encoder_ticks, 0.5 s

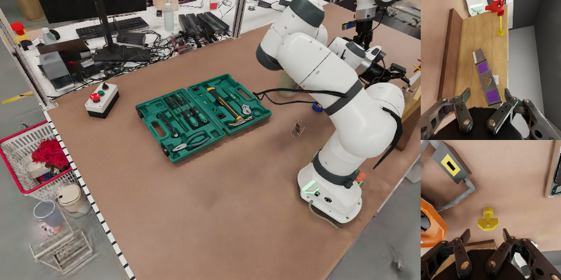R joints -13 8 36 -138 9 119 23, 327 -327 117, -46 3 -89, -9 -100 1, 83. L joints 11 72 -75 -132 -7 143 20, 41 -27 183, -87 -42 -28, -27 -6 96, 88. Camera -51 1145 757, 46 -46 -76, -63 -77 8
1896,2136,2459,482,2154,3406,2309,83,2177,2868,1200,544,1973,3671,2278,88

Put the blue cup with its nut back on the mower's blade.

1896,2136,2459,482,2154,3406,2309,83,2182,2866,1199,544,1974,3665,2278,88
